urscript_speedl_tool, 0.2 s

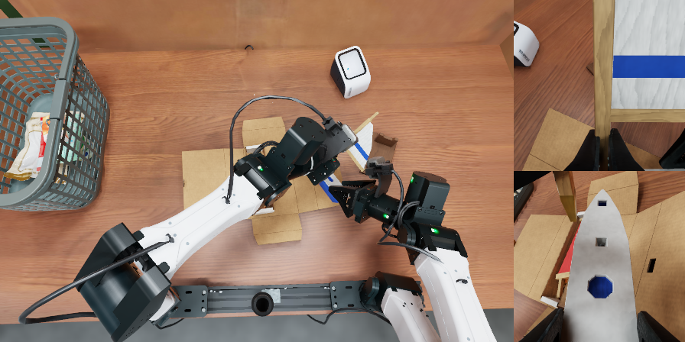R 193 665 186, -69 49 54, 72 56 41, 44. L 170 597 252, 73 53 43, 51 0 -86, 7. Camera 793, 0 95 33, 100 0 0

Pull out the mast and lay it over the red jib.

speedl(in_tool([0.000, 0.001, 0.000, 0.00, 0.00, 0.00]), a=5) # right
rq_move(255) # right
speedl(in_tool([0.014, 0.000, -0.122, 0.01, -0.02, -0.01]), a=5) # left
rq_move(255) # left
